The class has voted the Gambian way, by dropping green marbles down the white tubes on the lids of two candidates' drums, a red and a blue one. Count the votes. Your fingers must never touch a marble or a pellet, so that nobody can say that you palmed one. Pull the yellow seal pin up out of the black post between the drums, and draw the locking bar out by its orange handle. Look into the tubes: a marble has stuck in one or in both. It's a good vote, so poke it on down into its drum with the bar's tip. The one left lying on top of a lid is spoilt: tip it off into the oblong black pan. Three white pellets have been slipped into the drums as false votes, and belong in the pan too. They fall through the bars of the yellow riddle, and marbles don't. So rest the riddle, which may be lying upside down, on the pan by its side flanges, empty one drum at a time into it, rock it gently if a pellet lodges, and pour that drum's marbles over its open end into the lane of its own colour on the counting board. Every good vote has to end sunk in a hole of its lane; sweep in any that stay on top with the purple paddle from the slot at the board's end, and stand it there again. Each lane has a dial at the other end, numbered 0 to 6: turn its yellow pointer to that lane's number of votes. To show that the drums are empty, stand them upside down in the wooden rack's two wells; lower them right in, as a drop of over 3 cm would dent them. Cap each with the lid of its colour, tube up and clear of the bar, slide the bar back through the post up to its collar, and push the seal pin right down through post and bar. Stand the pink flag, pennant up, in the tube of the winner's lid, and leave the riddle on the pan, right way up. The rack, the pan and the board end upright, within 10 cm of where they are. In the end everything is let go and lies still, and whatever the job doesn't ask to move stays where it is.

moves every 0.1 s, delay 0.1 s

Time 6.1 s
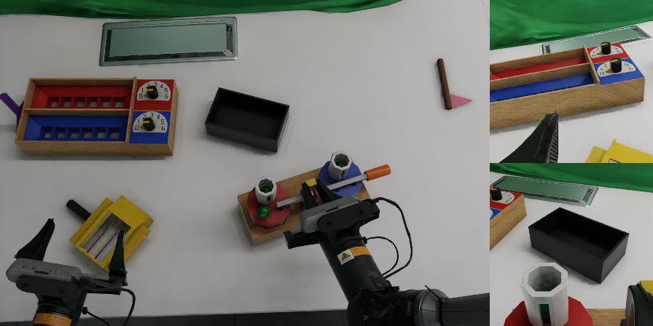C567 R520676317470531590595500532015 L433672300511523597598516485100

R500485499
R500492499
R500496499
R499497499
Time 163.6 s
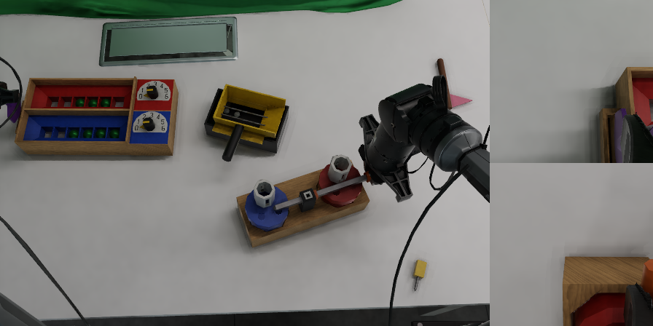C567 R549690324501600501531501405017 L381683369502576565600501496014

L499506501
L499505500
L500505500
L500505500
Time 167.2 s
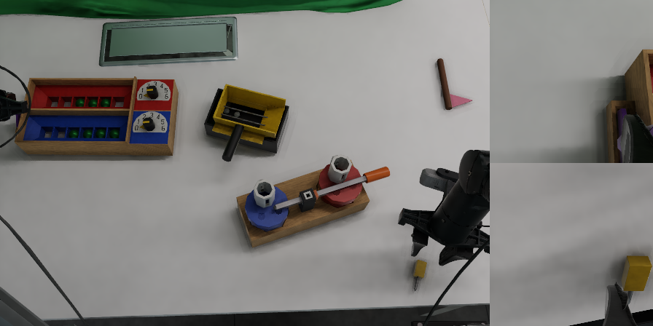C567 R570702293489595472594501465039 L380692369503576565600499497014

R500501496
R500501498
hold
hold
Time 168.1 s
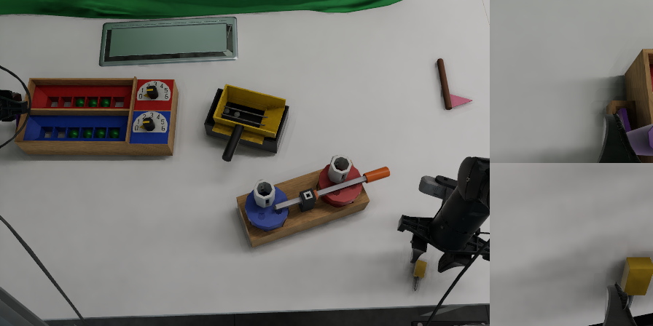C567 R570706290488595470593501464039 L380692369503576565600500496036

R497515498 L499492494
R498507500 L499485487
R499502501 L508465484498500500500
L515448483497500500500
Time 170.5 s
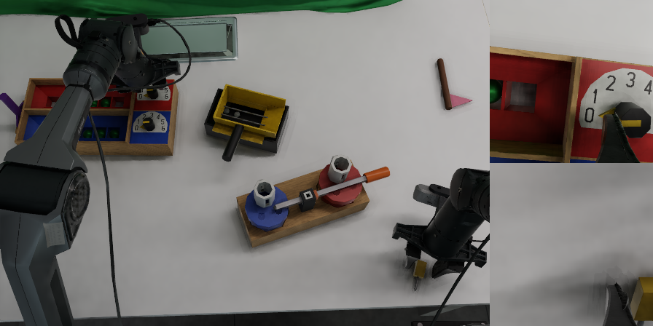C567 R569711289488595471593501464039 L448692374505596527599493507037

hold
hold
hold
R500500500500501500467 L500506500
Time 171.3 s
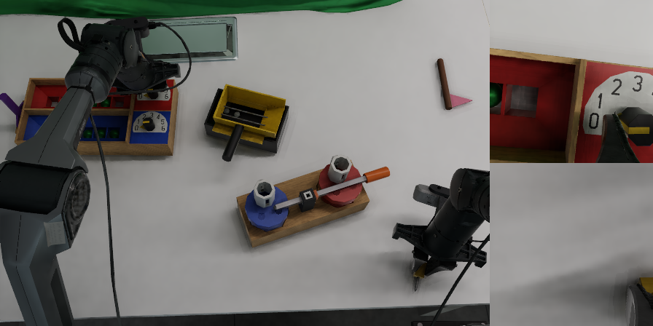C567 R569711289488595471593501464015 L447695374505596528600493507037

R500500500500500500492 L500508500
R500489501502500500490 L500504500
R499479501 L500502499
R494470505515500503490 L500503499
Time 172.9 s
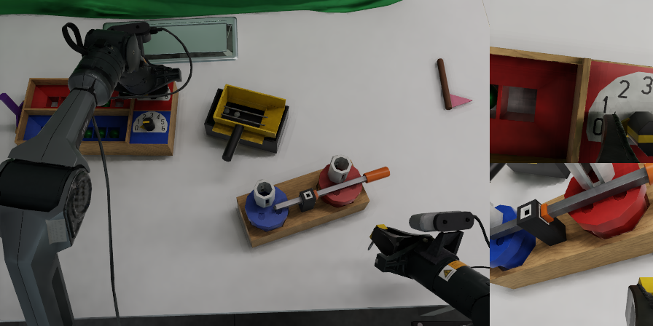C567 R546687301451559564586547522015 L447698374505596528600493507037

R460459526527494496490
R461462529526501488490
R461463531527507483490
R464470529525512479490
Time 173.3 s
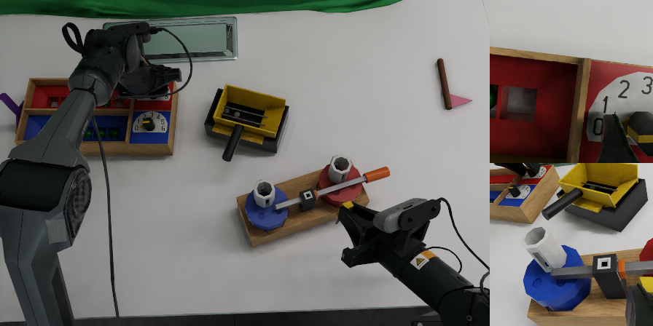C567 R531676308447543574585533542015 L447698374505596528600493507037

R467476525523515478490
R478491517517513484490
R487504510511509491490
R494503506506505498490
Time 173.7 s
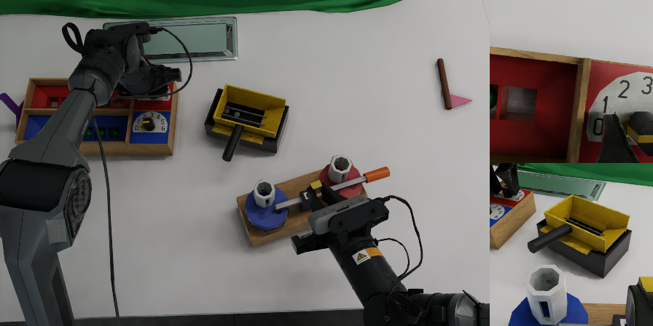C567 R521673314467535588594501535015 L447698374505596528600493507037

R495497503503502501490
R495494502502500502490
R495494501
R495494501
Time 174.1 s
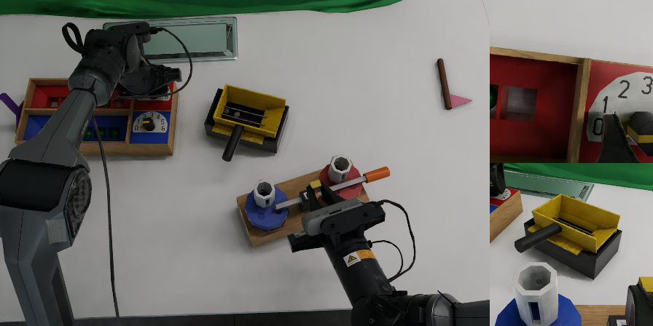C567 R521675315471533590595499531015 L447698374505596528600493507037

R494494501
R495494501
R496495501
R498496501
R499498501
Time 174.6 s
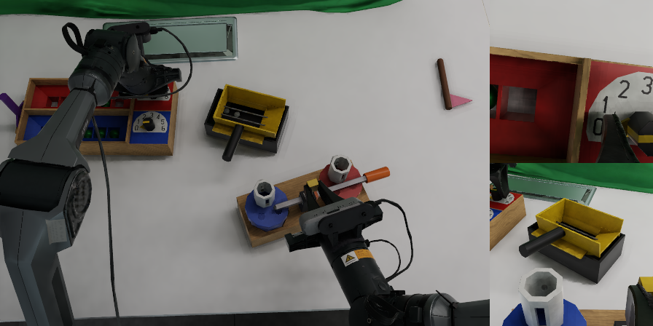C567 R520674315471532590595499531015 L447698374505596528600493507037

hold
hold
hold
hold
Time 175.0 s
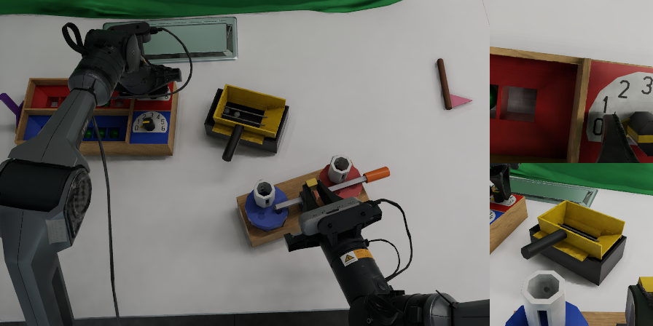C567 R520674315470532590595499532015 L447698374505596528600493507037

R500503500 L500500500500500500477
R500506499 L500500500500500500477
R500508500 L500500500500500500489
R501509500 L500500500500500500495
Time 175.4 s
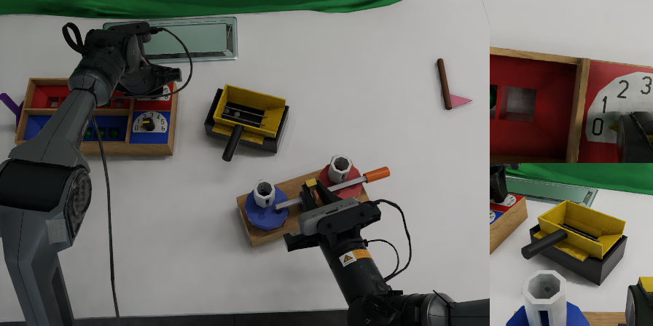C567 R519674316470532590595500532015 L447698374505596528600493507019

R502511500500500500490 L500500500500500500495
R503512500 L500499500500500500495
R504513499 L500499500500506502505
R503516498 L500500500500511503500
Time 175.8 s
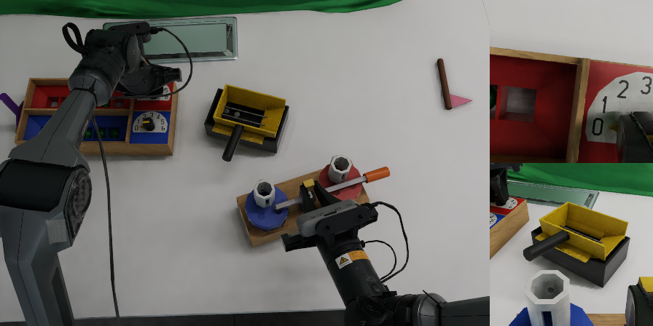C567 R519675316470529591595501531015 L447698374505596528600493507019

R502518499498499498490 L500500500501524507500
R502521499497499497490 L500499500502534509500
R502524498496499497490 L500499500502545512500
R503527497494499496490 L500499500503552514500
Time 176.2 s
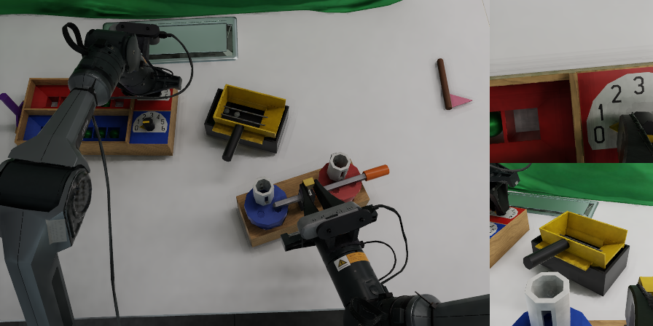C567 R519675316470524592595502531015 L448698375505596528598500480019

R503526497493499496490 L500499500504557515500
R503526496492499495490 L500498500504559515500
R503526496492499495490 L500498500504559516500
R503526496492498495490 L500498500505559516500
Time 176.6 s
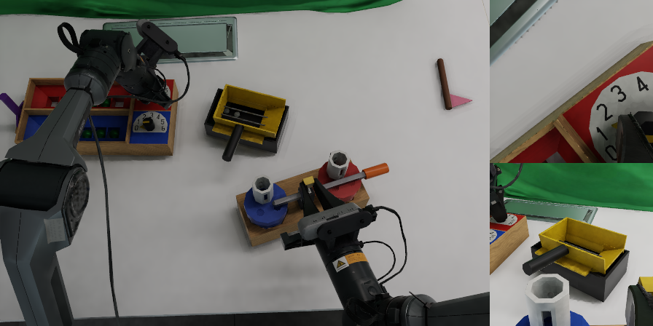C567 R519675317470522593595503530015 L448698374508596527568514428020

R503525496492498495490 L500497500505554514500
R503525495491498495490 L500497500504549512500
R504526495491499495490 L499498500503537509500
R503526495491499495490 L499498500503527507490
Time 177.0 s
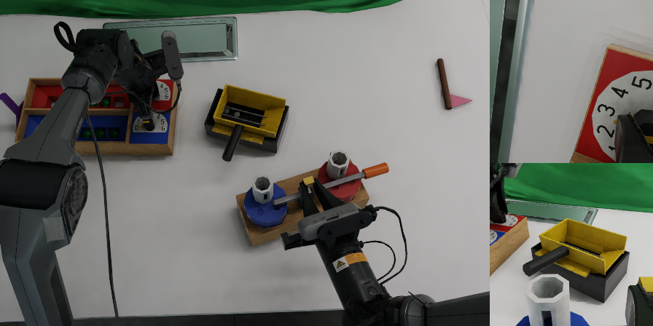C567 R519674317469521593595502531015 L449698374510596525516524404022

R503526495491499495490 L499498501502516504490
R503526495491499495490 L499498501501509502490
R503526495491499495490 L499497501501505501490
R503526495491499495490 L499497501
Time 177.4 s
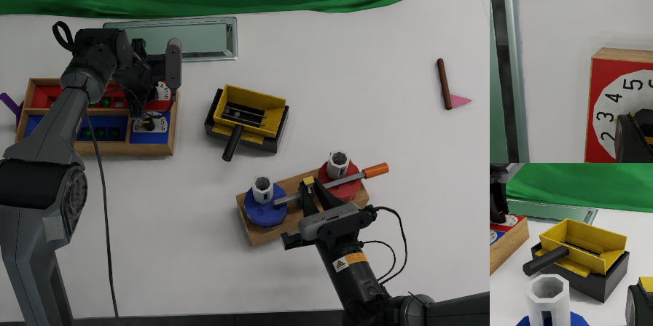C567 R519674317469521593595502531015 L449698374511596525499525403022

R504526495491499495490 L499498501
R503526495491499495490 L499498501
R503526495491499495490 L499498501
R503526495491499495490 L499498501
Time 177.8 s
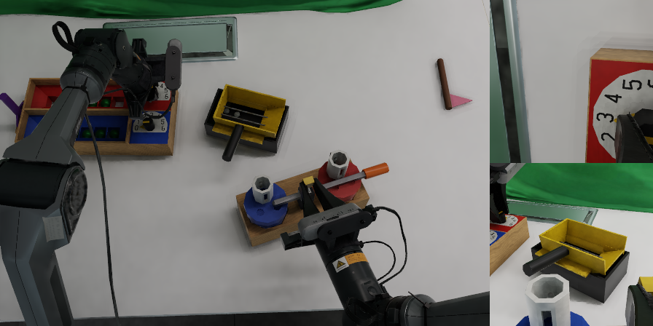C567 R519674317469521593595502531015 L449698374511596525497526403022

R504525495491499495490 L499498501
R504525495491499495490 L499498501
R503526495491499495490 L499498501
R503527495491499494490 L499498501
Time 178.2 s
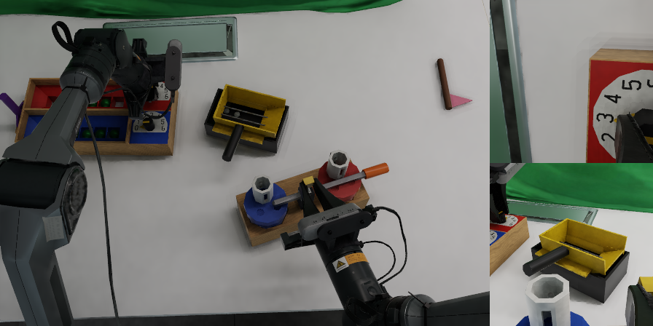C567 R519674317469521593595502531015 L449698374511596525496526403022

R503526495491499495490
R503526495491499495490
R504526495491499495490
R503526495491499495490
R503526495491499495490
R503526495491499495490
R504515495491499495490 L500499500500499500515
R504505495491499495490 L500499501500499500515
R504500495491499495490 L500490500500499500510
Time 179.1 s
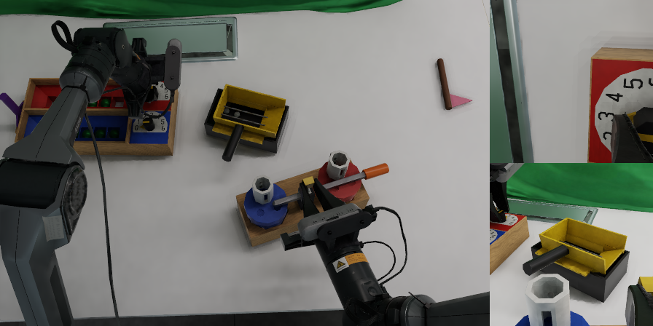C567 R519675316469523592595502531015 L448697374511596526496526404030

R504492496493499496490 L502482497
R504492499496500498490 L503482493497489498500
R503495499 L502483490496479495500
R502500500 L503491487495468493500
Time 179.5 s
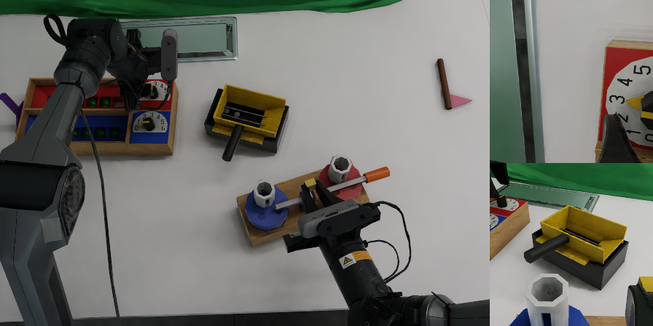C567 R519673315469529591595499532015 L447692375510596527503527404036

L503497486495462491500
L504501484494459491500
R502501499 L506503483494459491500
L506502484495459491500
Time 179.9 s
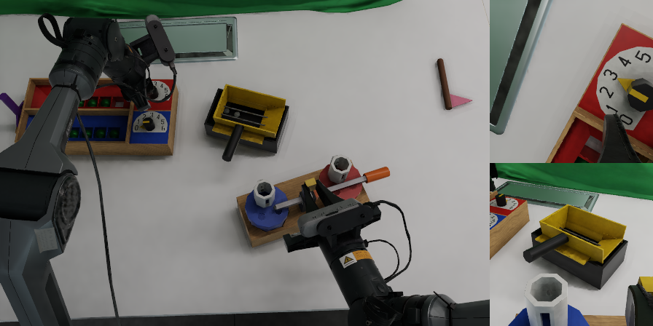C567 R519673315469530590595499532015 L446689372506596527545521413036

L506502484495458491500
L506502484495458491500
L505502483495458491500
L505502482494459490500
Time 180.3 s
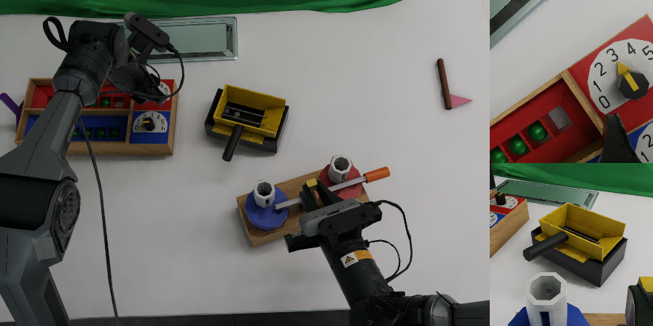C567 R520673315470531590595500532015 L446688369503596526582513445036

L505502482494459490500
L505502482494459491500
L505502482494458491500
L505502482494458491500
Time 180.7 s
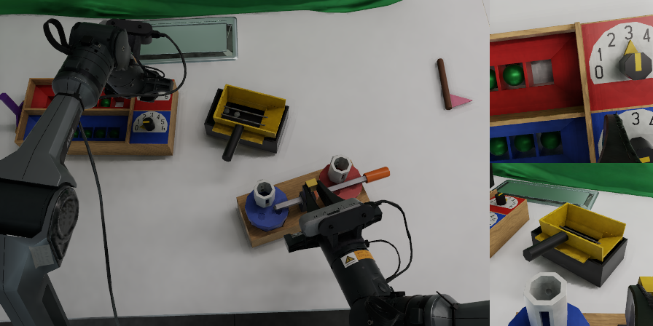C567 R520673315470531590595500532015 L445687366501597524599502489036

L504502482494458491500
L504502482494459491500
L505503482493459491500
L505507482494460492500
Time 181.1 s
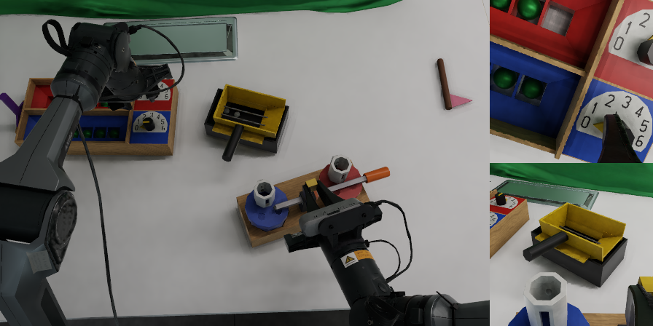C567 R520673315470531590595500532015 L445686362500598520592492537036

L505511482494461492500
L506518485495471494500
L506523489496481495500
L507518493498491497500
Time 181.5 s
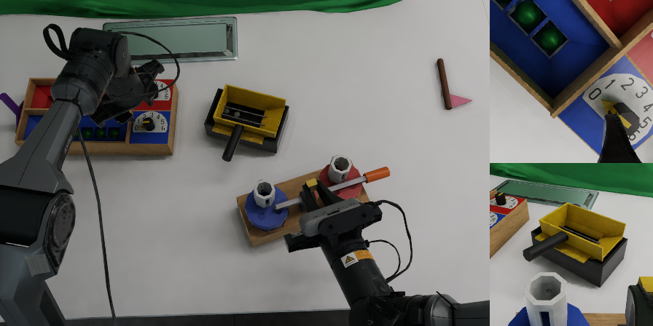C567 R520673315470531590595500532015 L444688358499599516569489571036

L508512495498496498500
L507509496
L507508496
L507508496
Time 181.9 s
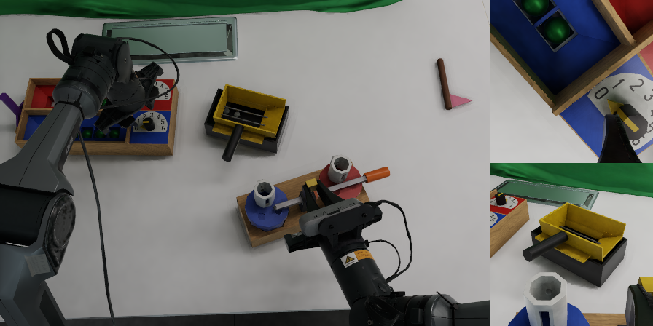C567 R520673315470531590595500532015 L444690357499599516565488575036

L508508496
L507507496
L504505497
L502503498
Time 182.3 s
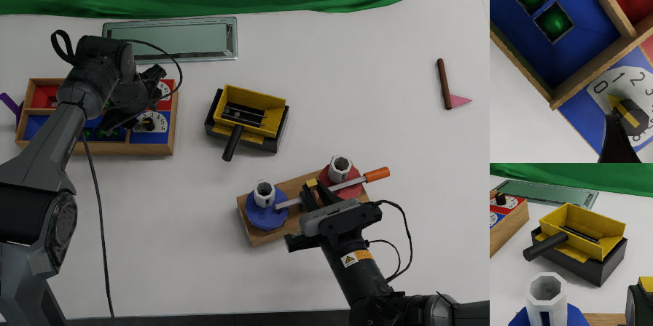C567 R520673315470531590595500532015 L446691357500599515565489575036

hold
hold
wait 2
R500504501 L500506500
R501509501 L501513500
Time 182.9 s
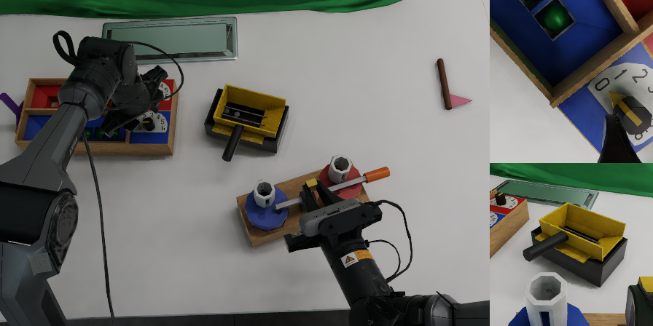C567 R520673315470531590595500532015 L446692356500599514565489575036

R501511501 L501517500
R499511501 L500517500
R499510501 L500510500
R499510501 L500504501
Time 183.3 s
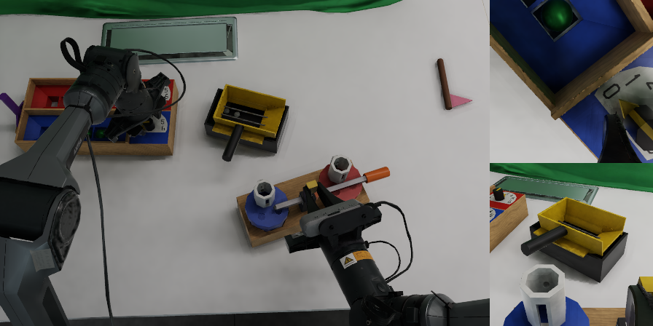C567 R520676315470532590595501532015 L446697356500599514565489575036

R499511501
R499512501
R500511501
R500510501
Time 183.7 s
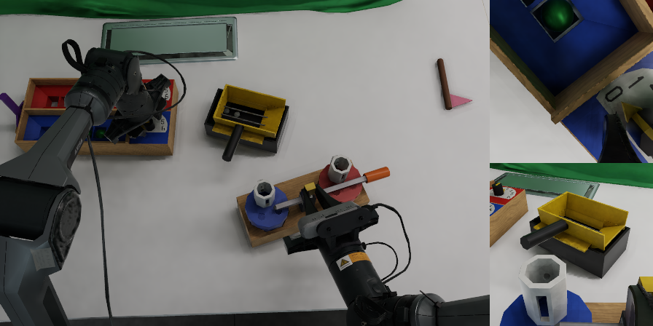C567 R520679315470532590595501532015 L446698356500599514565489575036

R500509501
R500509501
R500507501
R500504501
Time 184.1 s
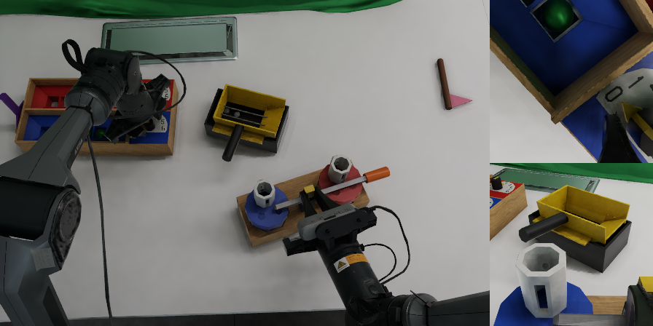C567 R520681315470532590595501532015 L446698356500599514565489575036

R500502500
R500503500
R500503500
R500502500
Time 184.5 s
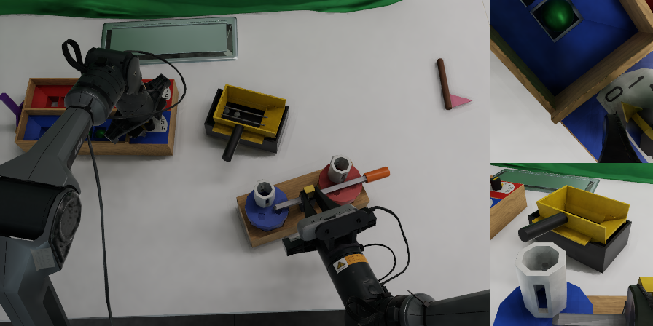C567 R520682316470531590595501532015 L446698356500599514565489575036

R500502500
R500502500
R500502500
R500502500
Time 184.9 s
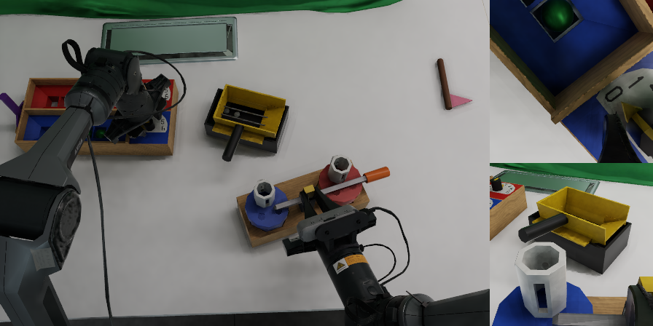C567 R520682316470530590595500532015 L446698356500599514565489575036

hold
hold
R500502500499500499524 L500500500500501500478
R500502500499500499524 L500500500500501500478
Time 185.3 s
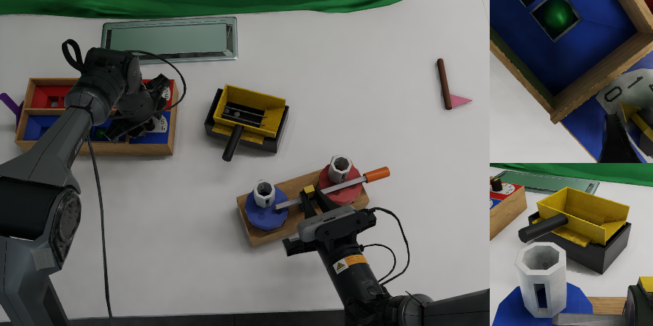C567 R520682316470530590595500532018 L446698356500599514565489575030

R500502500499500500517 L500500500500501500490
L499500500500500500495
R502492494 L499500500500500500495
R503484489 L499500500500500500495
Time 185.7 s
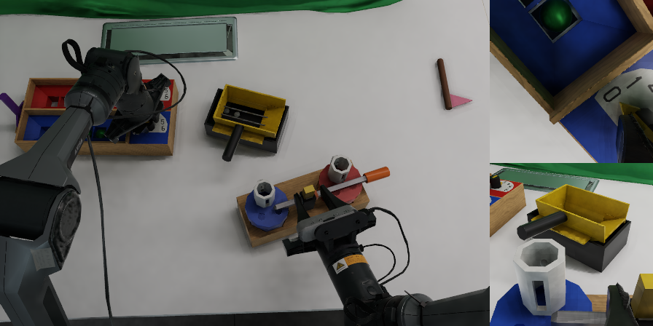C567 R520682316470531590595499532038 L446698356500599514565489575020

R513466494499501508500 L499500500500505500505
R523453501498502515500 L499500500500510501500
R535461517497505516500 L500500500500521503500
R545476530496508513500 L500500500501530504500
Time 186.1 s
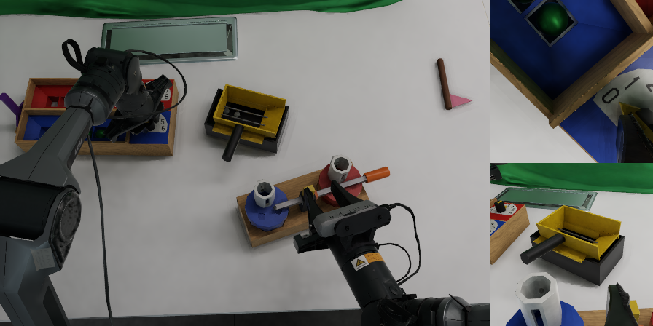C567 R525671315469529590595510530038 L446698356500599514571490570020

R548494536495509507500 L500500500501541505500
R546501536494508502500 L500500500501549506500
R545508536492508499500 L500500500501554507500
R545511537490509498500 L500500500501555507500
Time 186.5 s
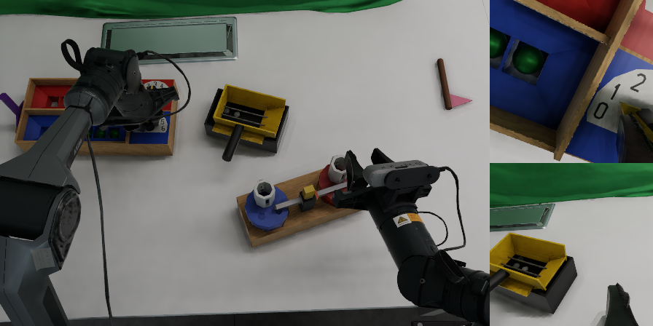C567 R542670328479535591597518515038 L447698357501599514595495530019

R546513541488509497500 L500500500502556507500
R548517545485508496500 L500500500502556507500
R550523547482506496500 L500500500502556507500
R552525548480504497500 L500499500502557507500
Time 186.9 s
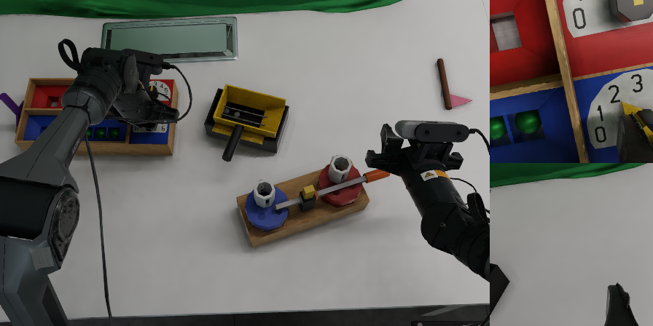C567 R559677342493550586599514500038 L447698357503599513595501468019

R553527548478502497500 L499499500503557507500
R554528548477500497500 L499499500503557508500
R555529547478497496500 L499499500503551507500
R554529546478495495500 L498499500503545506500
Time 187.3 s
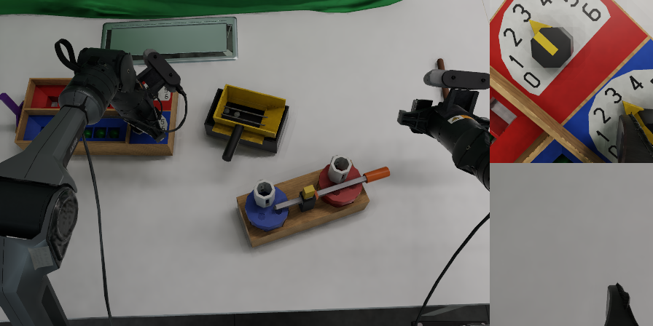C567 R577688359498571570599509493038 L448698357505599513557508418020

R548529544481494494500 L498499500502533504500
R543529540483494494500 L499499500501524503500
R529525531490496496500 L499499500501513502500
R517520524495497498500 L499499500501506501500
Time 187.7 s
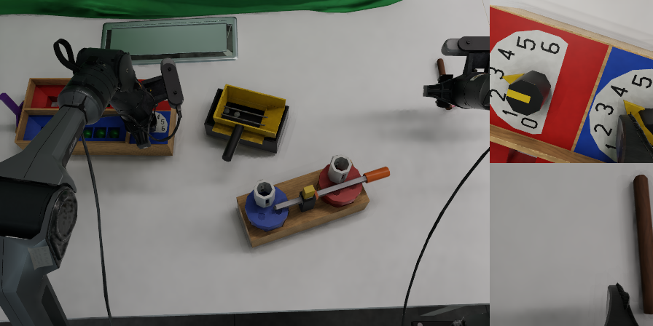C567 R593700374500585552600501497038 L448698356505599512523511403020

R506508515
R502499510
R500493506
R500491506
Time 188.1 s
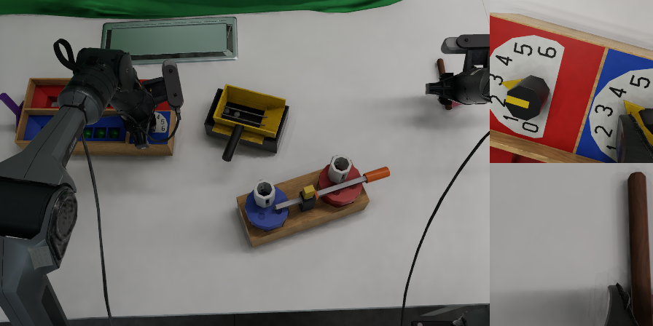C567 R596706377500588548600501499038 L448698356505599512520511403020

R500492505
R500492505
R500493504
R500494503
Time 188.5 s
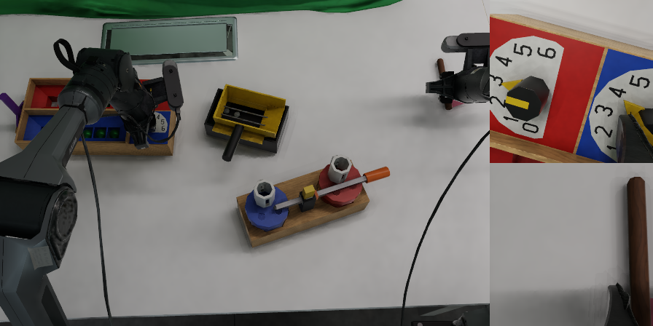C567 R596706378500587549600500499038 L448698356505599512519511402020

R500496502
R500497501
R500497501
R500497501
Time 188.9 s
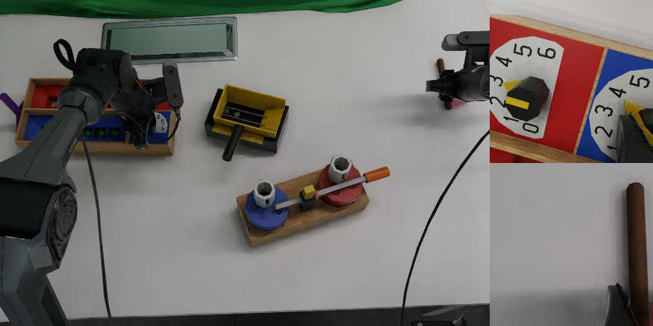C567 R596705378500587549600500500038 L448698356505599513519511402020

R500498501
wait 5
R500506504 L500500500500500500514
R501512508 L500500500500500500514
R501518511 L500491500499500500508
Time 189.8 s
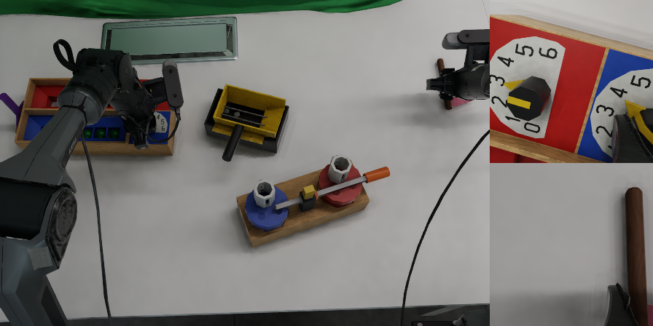C567 R596704379500587550600500499038 L448698357505599513519512403029

R501524511 L500483498
R500519508 L494474489502493495500
R499512505 L489469479505486491500
R498507503 L483469468508476485500
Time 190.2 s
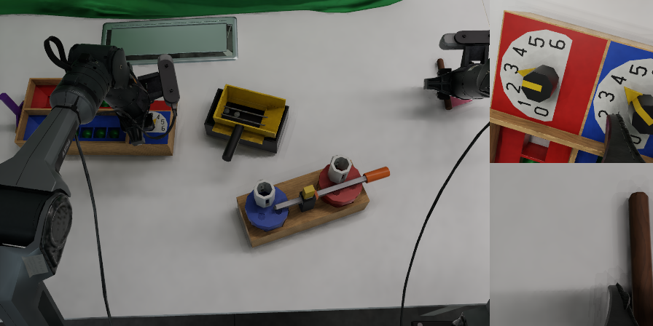C567 R596709382500587550600501499038 L446692355506598516522514404033

R498505502 L481472464510470481500
R498506502 L480473462512467479500
R499505501 L480472462513467478500
R499504500 L480471463513467478500
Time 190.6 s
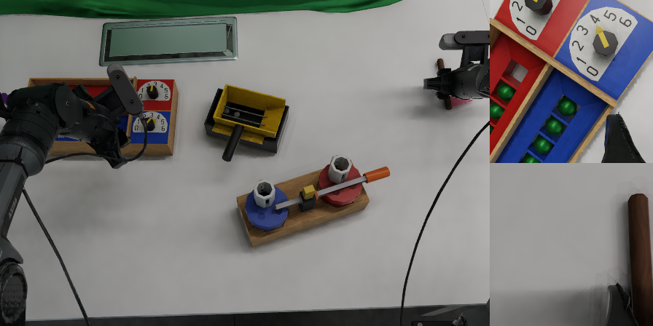C567 R597710382500587550600500499038 L439681342516593533554520418033

L480471463513467478500
L480471463513467478500
L479471463513467478500
L480472465513468478500
